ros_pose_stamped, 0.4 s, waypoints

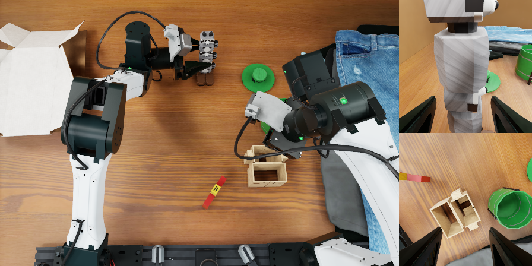R 250 -140 201, 15 20 -97, 89 -46 4, 49. L 509 -5 90, 14 -99 -9, -99 -14 -2, 55. Camera 29 35 866, 32 -3 -95, -1 -100 2
right_pose: {position: {x: 0.2499, y: -0.1403, z: 0.2010}, orientation: {x: -0.846, y: -0.519, z: -0.115, w: 0.046}}
right_gripper: {position: 0.0490}
left_pose: {position: {x: 0.5087, y: -0.0053, z: 0.0898}, orientation: {x: 0.553, y: -0.490, z: 0.514, w: 0.436}}
left_gripper: {position: 0.0552}

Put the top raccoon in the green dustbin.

right_pose: {position: {x: 0.2476, y: -0.1427, z: 0.1922}, orientation: {x: -0.856, y: -0.506, z: -0.093, w: 0.046}}
right_gripper: {position: 0.0496}
left_pose: {position: {x: 0.5068, y: -0.0052, z: 0.0898}, orientation: {x: 0.554, y: -0.486, z: 0.512, w: 0.441}}
left_gripper: {position: 0.0372}
